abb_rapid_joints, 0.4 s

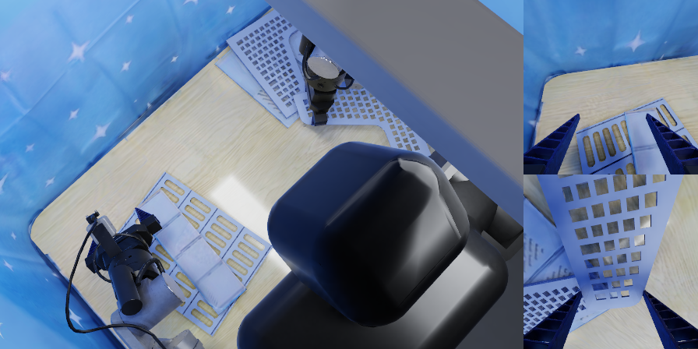R joints -23 -48 13 -94 -51 91 56, 347 -331 57, 0 1 -100, -80 59 1, 91. L joints 2 8 0 -118 14 55 96, 441 203 111, 79 -16 -59, -18 -98 3, 103. Camera 89 97 1156, 19 -19 -96, -70 -71 0
T_ROB_R: MoveAbsJ [-22.9,-47.8,13.1,-94.3,-51.2,90.9,55.7], vmax, fine, tool0;
T_ROB_R: g_MoveTo 91.3;
T_ROB_L: MoveAbsJ [2.4,7.8,-0.4,-118.1,14.3,54.5,96.3], vmax, fine, tool0;
T_ROB_L: g_MoveTo 103.4;

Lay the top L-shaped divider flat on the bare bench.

T_ROB_R: MoveAbsJ [-16.2,-51.2,-0.3,-84.3,-52.3,87.9,69.4], vmax, fine, tool0;
T_ROB_R: g_MoveTo 72.7;
